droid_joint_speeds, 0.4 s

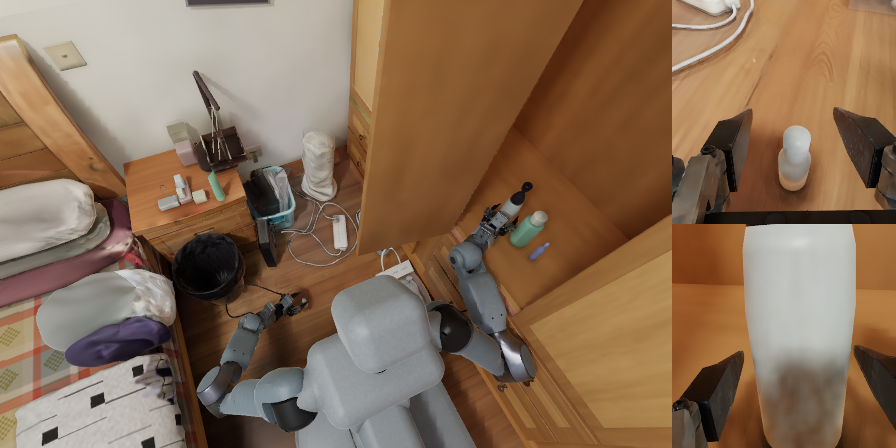R joints -96 53 72 127 58 -21 67, 278 -719 580, 34 -93 -12, -94 -34 0, 74. L joints 36 -51 37 -59 -32 -19 36, 442 70 100, 26 -83 -50, -95 -30 0, 54. Camera -100 143 1632, 47 -21 -86, -40 -92 0

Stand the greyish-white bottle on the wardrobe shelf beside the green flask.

[0.00, 0.00, 0.00, 0.00, 0.00, 0.00, 0.00, 0.26, 0.00, -0.18, 0.02, 0.33, 0.02, -0.18, 0.04, 0.85]
